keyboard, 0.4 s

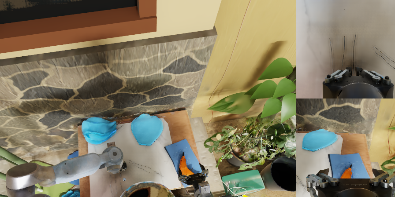R 190 1277 291, -17 59 79, 98 -1 22, 103. L -170 1371 282, 1 100 0, 98 -1 19, 11. Camera 1384, -1 88 47, 100 1 0

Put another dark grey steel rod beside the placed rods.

L> d24 r20 w1 q8 z3
